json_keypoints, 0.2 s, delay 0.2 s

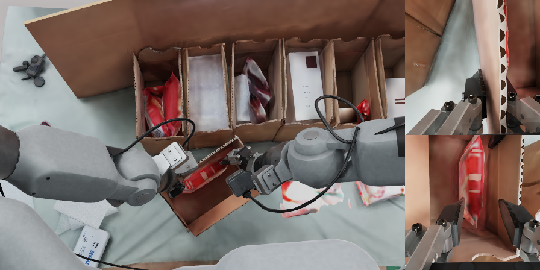R 291 10 194, 16 45 -88, 79 47 38, 40. L 291 119 124, 13 -22 -97, -87 -49 -1, 5. Camera 97 77 1275, 25 -1 -97, -6 -100 0
{"right": {"points": [272.8, -44.6, 299.4, 267.5, -4.6, 182.4, 315.3, 23.8, 205.5]}, "left": {"points": [275.7, 145.9, 239.9, 280.2, 113.1, 123.9, 302.4, 125.5, 124.0]}}

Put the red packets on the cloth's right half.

{"right": {"points": [288.1, -21.7, 230.0, 282.3, 18.1, 113.0, 329.9, 46.2, 135.5]}, "left": {"points": [275.7, 146.0, 240.0, 282.5, 114.5, 124.0, 299.9, 124.3, 124.1]}}
